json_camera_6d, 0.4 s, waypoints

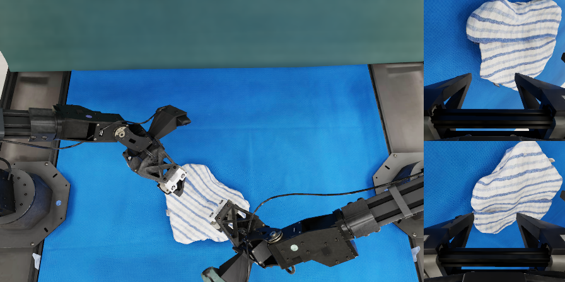R 41 182 706, -33 8 94, -71 -67 -20, 62. L -96 96 745, 36 59 73, 71 33 -62, 63. Camera 801, -1 -38 -93
{"right": {"position": [0.041, 0.182, 0.706], "rotation": [-0.614, 0.738, -0.280, -0.715, -0.670, -0.199], "gripper": 0.062}, "left": {"position": [-0.096, 0.096, 0.745], "rotation": [0.602, -0.740, 0.299, 0.713, 0.331, -0.618], "gripper": 0.063}}

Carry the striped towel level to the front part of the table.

{"right": {"position": [0.041, 0.203, 0.734], "rotation": [-0.599, 0.743, -0.298, -0.715, -0.664, -0.218], "gripper": 0.062}, "left": {"position": [-0.088, 0.111, 0.780], "rotation": [0.604, -0.744, 0.286, 0.705, 0.330, -0.628], "gripper": 0.063}}
